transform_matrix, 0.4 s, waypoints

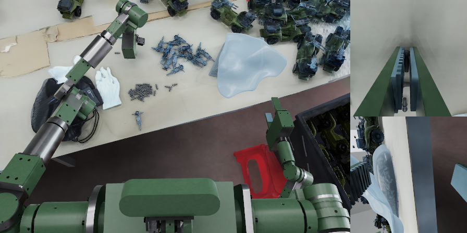R 400 -399 15, 93 0 -37, -37 3 -93, 86. L 655 149 16, -1 1 -100, -100 1 1, 6. Camera 20 -3 1099, 31 -2 -95, -2 -100 1
right matrix: -0.007 -0.368 0.930 0.400 -1.000 0.028 0.004 -0.399 -0.027 -0.929 -0.368 0.015; gripper: 0.086
left matrix: -0.012 -1.000 -0.007 0.655 -1.000 0.012 0.005 0.149 -0.005 0.007 -1.000 0.016; gripper: 0.006

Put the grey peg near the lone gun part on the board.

right matrix: -0.006 -0.368 0.930 0.400 -1.000 0.026 0.003 -0.400 -0.026 -0.929 -0.368 0.015
left matrix: -0.004 -1.000 -0.003 0.655 -1.000 0.004 0.003 0.148 -0.003 0.003 -1.000 0.014; gripper: 0.034
